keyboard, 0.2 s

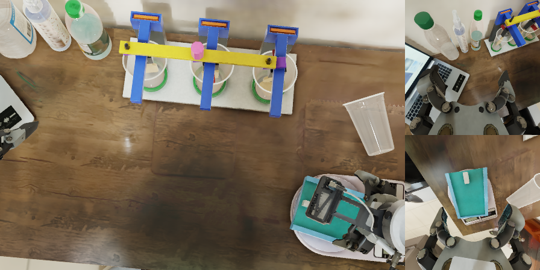R 254 897 17, -27 95 16, 42 -4 91, 121. L -317 781 177, 33 57 75, 91 1 -42, 121. Camera 1007, 0 99 16, 100 0 0

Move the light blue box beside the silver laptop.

R> a4 f2 s1 q1
